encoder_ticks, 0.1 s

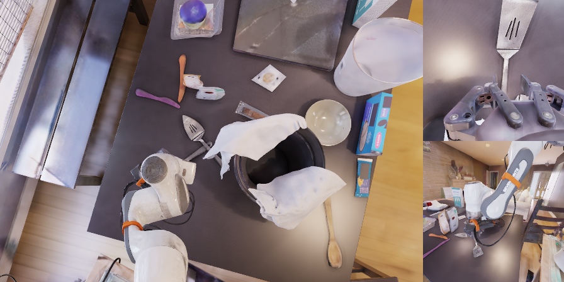R joints 1 22 20 -130 -28 153 71, 513 202 83, 9 -4 -99, 45 89 0, 46. Camera 519 72 1431, 10 5 -99, 47 -88 0
2058,2299,2274,572,1734,3784,2853,46

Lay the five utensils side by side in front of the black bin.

2066,2320,2264,583,1721,3794,2863,46
